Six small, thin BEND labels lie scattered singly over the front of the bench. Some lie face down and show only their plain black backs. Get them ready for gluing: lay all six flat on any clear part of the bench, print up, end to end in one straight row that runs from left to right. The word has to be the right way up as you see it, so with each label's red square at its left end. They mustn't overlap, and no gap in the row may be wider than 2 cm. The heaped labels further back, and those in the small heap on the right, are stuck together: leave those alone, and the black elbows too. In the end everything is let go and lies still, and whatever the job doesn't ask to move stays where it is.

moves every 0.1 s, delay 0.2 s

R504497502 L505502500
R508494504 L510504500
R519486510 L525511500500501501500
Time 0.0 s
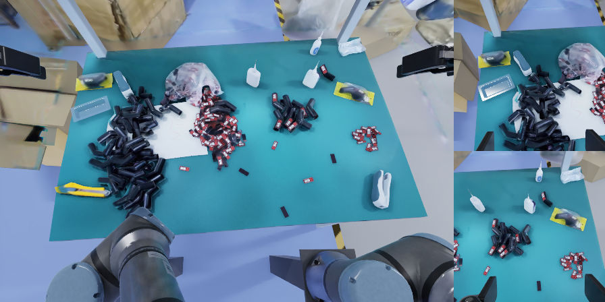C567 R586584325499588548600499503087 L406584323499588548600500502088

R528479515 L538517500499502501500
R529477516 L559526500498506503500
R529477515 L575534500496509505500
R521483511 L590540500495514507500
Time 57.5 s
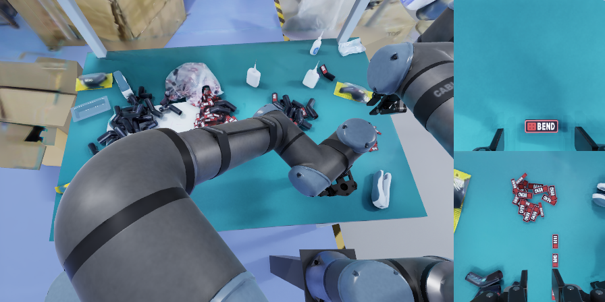C567 R602641342500600500501500400028 L567689305501600500404501473071

L498503498
L498502498
L499502498
L499501498
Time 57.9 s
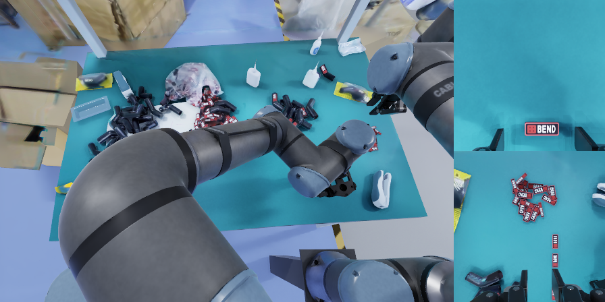C567 R602641342500600500501500400028 L567690304500600500404500473071

L499501499
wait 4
L500500500500500500480
L500500500500501500480
L500500500500501500476
L500500500500501500476
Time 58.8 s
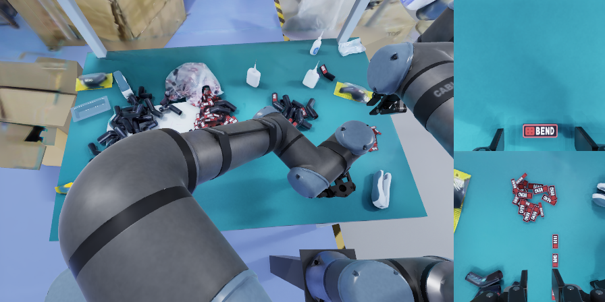C567 R602641342500600500501500400028 L567690304500600500404500473071

L500500500500501500486
L500500500500501500492
L500500500500501500492
L500500500500500500492
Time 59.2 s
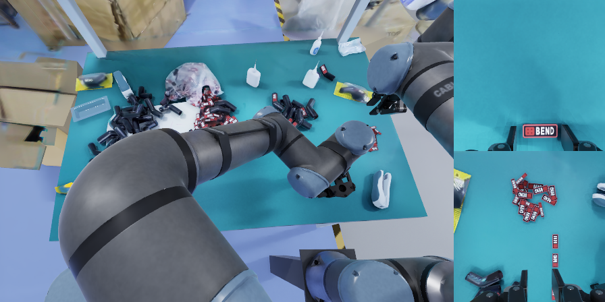C567 R602641342500600500501500400028 L567690304500600500404500474047

L500500500500500500460
L500500500500500500460
L500500500500500500460
L500500500500500500461
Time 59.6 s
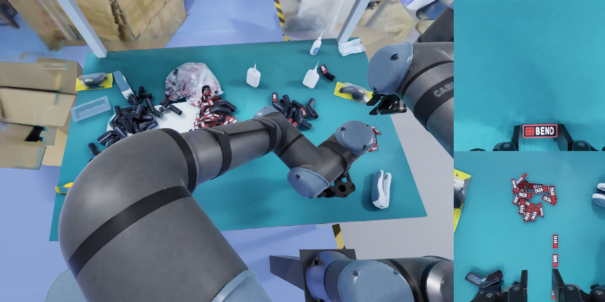C567 R602641342500600500501500400028 L567690304500600500403500474039

L500500500500500500467
L500500500500500500467
L500499500500499500467
L500497500
L500493501500491500490
L499489502500484500490
L498483506500469500490
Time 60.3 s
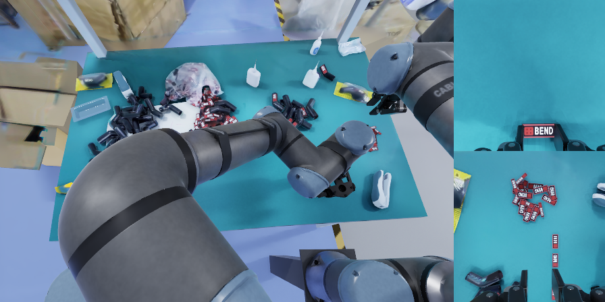C567 R602641342500600500501500400028 L567690304500600500404500473033

L498478510501456500490
L496476516501442500490
L494476521501432500490
L492479525501425500490
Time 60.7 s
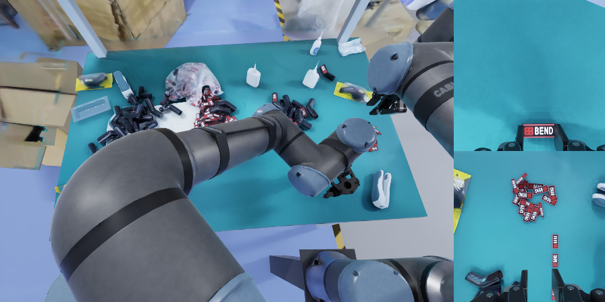C567 R602641342500600500501500400028 L566687305500600499415499448033

L490481528501421500490
L489484529500419500490
L489486531500418499490
L489489531501418499490
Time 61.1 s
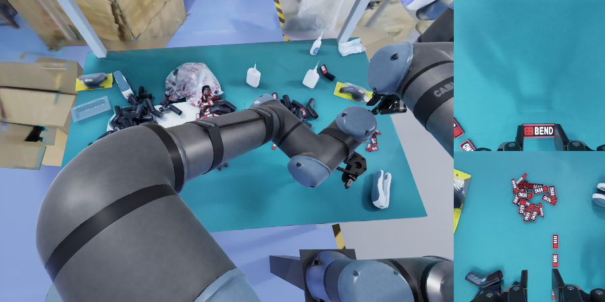C567 R602641342500600500501500400028 L564682310499600500462499408033

L489490532501418499490
L489493532501418500490
L488495532501418500490
L488498532500418500490
